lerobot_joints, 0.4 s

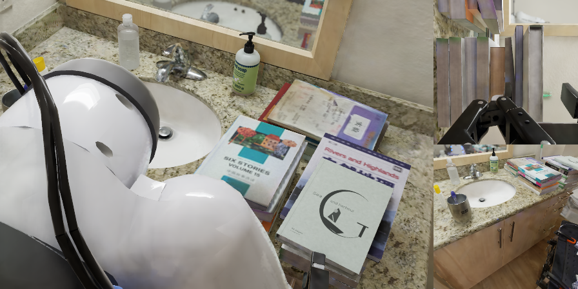R joints -110 13 2 -147 92 89 -71, 460 133 155, 32 95 2, 0 -2 100, 60. Camera 210 -266 813, 13 72 -68, 99 -10 8
{"j1.pos": -109.6, "j2.pos": 12.6, "j3.pos": 1.6, "j4.pos": -147.2, "j5.pos": 92.1, "j6.pos": 89.5, "j7.pos": -70.8, "grip.pos": 68}

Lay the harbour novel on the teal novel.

{"j1.pos": -106.3, "j2.pos": 14.1, "j3.pos": 3.6, "j4.pos": -144.2, "j5.pos": 95.3, "j6.pos": 92.2, "j7.pos": -69.8, "grip.pos": 68}
